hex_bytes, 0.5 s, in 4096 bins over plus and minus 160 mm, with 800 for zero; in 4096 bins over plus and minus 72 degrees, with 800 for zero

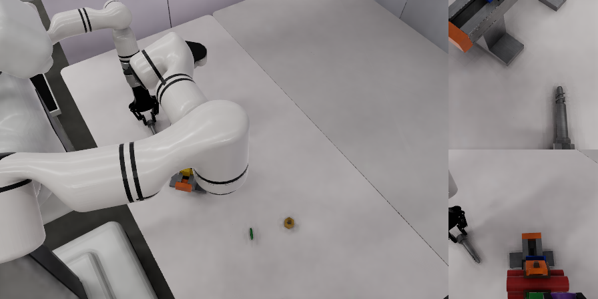R -72 710 568, 9 92 37, 97 0 -25, 26. L -231 916 754, 13 95 -28, -90 0 -43, 22. Camera 935, 0 82 57, 100 0 0

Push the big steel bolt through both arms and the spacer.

8677089C38018007FFCAF90379E65781C82E85BDC0
